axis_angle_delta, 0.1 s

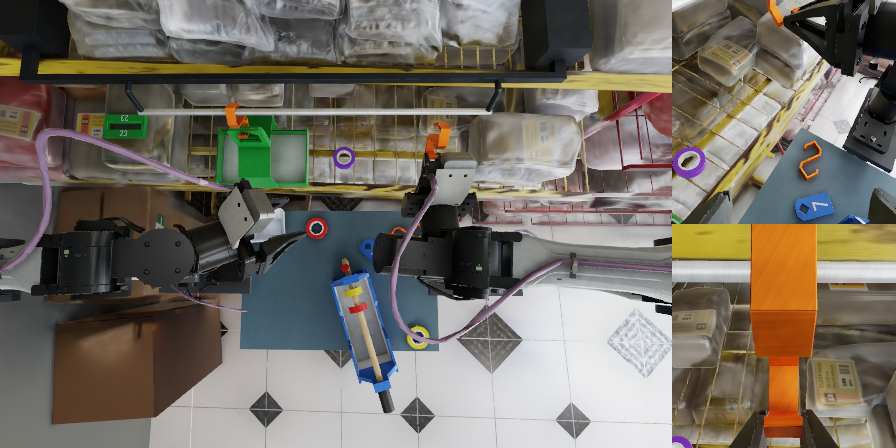R 174 -152 240, 96 0 -28, 0 -100 1, 13. L 69 73 295, 37 -83 -42, -86 -48 19, 55. Camera 0 -4 775, 13 2 -99, 1 -100 -2

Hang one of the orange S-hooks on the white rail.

right position: 1.1 0.4 0.0; rotation: 0.17 0.32 0.93 0.8; gripper: 0.0
left rotation: -1.00 -0.05 -0.02 0.1; gripper: 5.6
